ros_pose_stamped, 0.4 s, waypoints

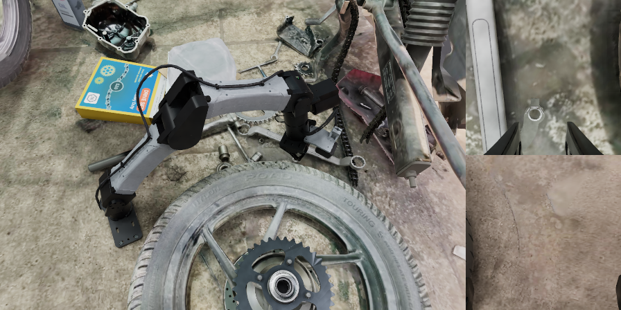R 277 -443 300, 47 1 -88, 1 -100 -1, 98. L 507 326 61, 19 -19 -96, -78 -62 -3, 32. Camera 152 13 771, 22 46 -86, 91 -42 0
right_pose: {position: {x: 0.2766, y: -0.4431, z: 0.3002}, orientation: {x: -0.970, y: -0.005, z: -0.244, w: 0.006}}
right_gripper: {position: 0.0982}
left_pose: {position: {x: 0.5072, y: 0.3263, z: 0.0609}, orientation: {x: 0.890, y: -0.434, z: 0.129, w: 0.044}}
left_gripper: {position: 0.0324}

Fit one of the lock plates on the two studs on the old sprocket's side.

right_pose: {position: {x: 0.2767, y: -0.4430, z: 0.3004}, orientation: {x: -0.970, y: -0.005, z: -0.244, w: 0.006}}
left_pose: {position: {x: 0.5115, y: 0.3389, z: 0.0285}, orientation: {x: 0.894, y: -0.430, z: 0.115, w: 0.048}}
left_gripper: {position: 0.0310}
